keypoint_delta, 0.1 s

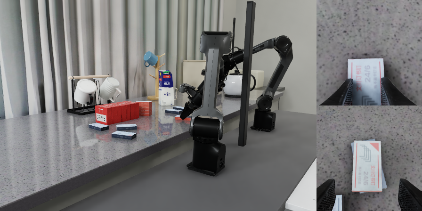R 272 188 1429, -30 76 58, 89 -1 47, 59. L 115 243 1132, -58 79 19, 32 1 95, 29. Camera 261, 0 17 98, 100 -1 0

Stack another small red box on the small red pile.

R500500500496500498504500502 L494480502500502496502501505
